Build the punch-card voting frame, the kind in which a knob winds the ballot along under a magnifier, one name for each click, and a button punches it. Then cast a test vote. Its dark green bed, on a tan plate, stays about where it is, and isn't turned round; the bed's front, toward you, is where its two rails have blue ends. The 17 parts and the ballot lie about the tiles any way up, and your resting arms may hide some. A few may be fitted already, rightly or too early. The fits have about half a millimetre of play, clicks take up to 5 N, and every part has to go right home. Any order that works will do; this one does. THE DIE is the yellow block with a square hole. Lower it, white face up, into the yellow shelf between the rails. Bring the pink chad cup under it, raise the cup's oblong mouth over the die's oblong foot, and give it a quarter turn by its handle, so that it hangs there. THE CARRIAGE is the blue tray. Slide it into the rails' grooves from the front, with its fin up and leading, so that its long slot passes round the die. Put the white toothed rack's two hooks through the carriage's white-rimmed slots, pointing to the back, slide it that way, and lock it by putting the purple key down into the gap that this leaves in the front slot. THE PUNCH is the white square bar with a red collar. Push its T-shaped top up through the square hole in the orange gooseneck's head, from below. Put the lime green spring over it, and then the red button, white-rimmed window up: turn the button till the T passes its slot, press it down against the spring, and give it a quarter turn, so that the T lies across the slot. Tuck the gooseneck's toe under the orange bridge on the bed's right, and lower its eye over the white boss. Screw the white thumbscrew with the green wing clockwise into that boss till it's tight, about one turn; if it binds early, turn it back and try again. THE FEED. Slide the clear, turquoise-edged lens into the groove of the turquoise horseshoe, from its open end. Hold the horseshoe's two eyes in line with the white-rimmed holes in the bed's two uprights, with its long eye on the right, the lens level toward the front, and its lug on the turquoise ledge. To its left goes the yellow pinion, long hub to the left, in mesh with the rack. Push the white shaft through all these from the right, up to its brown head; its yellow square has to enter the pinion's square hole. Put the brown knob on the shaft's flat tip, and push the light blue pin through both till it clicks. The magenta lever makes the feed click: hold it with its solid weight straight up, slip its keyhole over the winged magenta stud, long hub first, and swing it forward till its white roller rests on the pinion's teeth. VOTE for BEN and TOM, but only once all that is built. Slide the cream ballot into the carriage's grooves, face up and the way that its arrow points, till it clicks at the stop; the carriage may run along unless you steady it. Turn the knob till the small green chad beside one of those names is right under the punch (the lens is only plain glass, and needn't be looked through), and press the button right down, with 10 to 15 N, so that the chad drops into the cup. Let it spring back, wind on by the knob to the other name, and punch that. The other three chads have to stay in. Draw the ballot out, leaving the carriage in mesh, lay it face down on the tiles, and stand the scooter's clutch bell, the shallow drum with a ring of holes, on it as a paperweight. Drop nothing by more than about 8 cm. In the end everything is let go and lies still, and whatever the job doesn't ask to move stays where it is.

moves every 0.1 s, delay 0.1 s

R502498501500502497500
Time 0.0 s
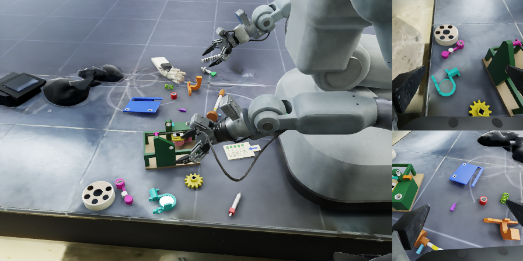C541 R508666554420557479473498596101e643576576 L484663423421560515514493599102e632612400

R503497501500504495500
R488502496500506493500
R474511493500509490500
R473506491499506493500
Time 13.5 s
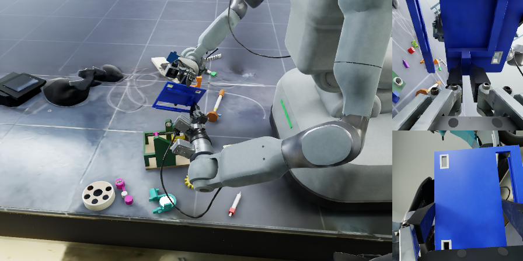C541 R488648466491493401449586499084e554599578 L496655470490491599549413497010e574613375

hold
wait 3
R501500500500499500514
R500500500500499500509
R500500499500500500507
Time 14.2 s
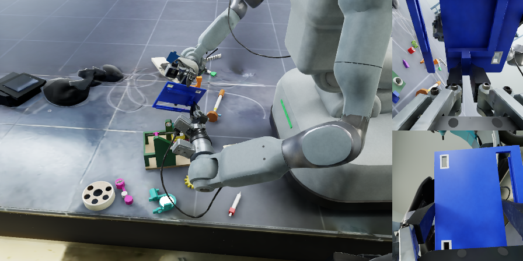C541 R488648466492493401449586498091e554599578 L496655471490491599549413497010e574613375

R501502500
R502501500
hold
R501500507
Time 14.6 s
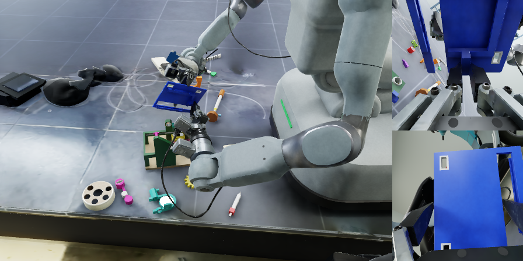C541 R488648466491493401449586498092e554599578 L496655471490491599549413497010e574613375

R502501512
R502503522
R503504529
R502505531
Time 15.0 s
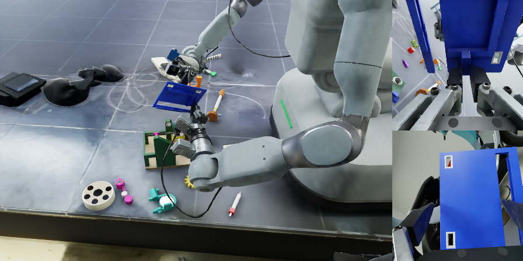C541 R490648474492493401449586498092e555598580 L496655470490491599549413497010e574613375

R501504525
R501503519
R500503511
R500503510
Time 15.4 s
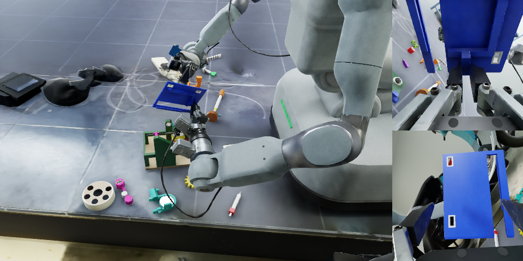C541 R490649482491493401449586498092e556595583 L496655470490491599549413497010e574613375

R501502510
R500502511
R500502509
R501502508
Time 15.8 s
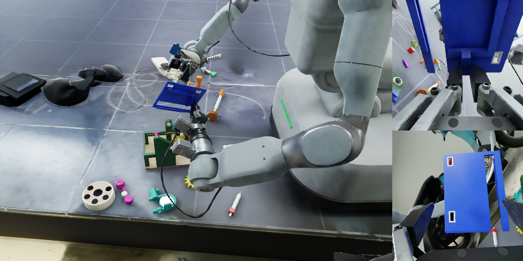C541 R490649485492493401449586498092e557595584 L496655470490491599549413497010e574613375

R501502509
R500502509
R500502507
R500502503
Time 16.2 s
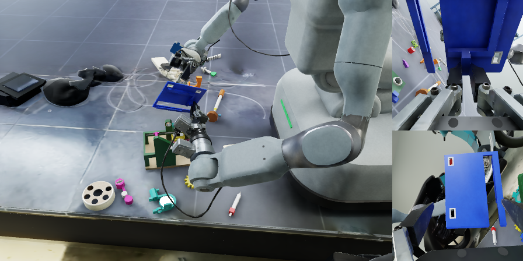C541 R491649488491493401449586498092e557594585 L496655470490491599549413497010e574613375

R500502501
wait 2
R502504508502499503500 L500501496499502502491
R504506514504499505500 L501502492498504505491
R509515519508499508500 L501504492495507508491
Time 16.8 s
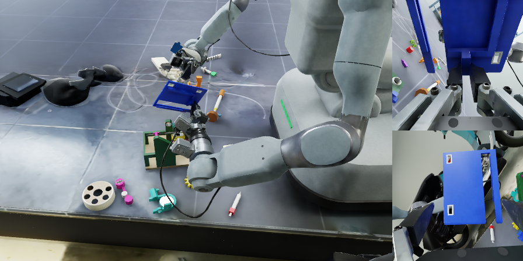C541 R492651491493495400446584500092e557593586 L497655469494491599552415496010e572612374

R516523519510498511500 L502506494493509510491
R514518512507498508500 L499503496495507508491
R515519509506498506500 L500504497496506507491
R517525509507498508500 L502506497495507508491
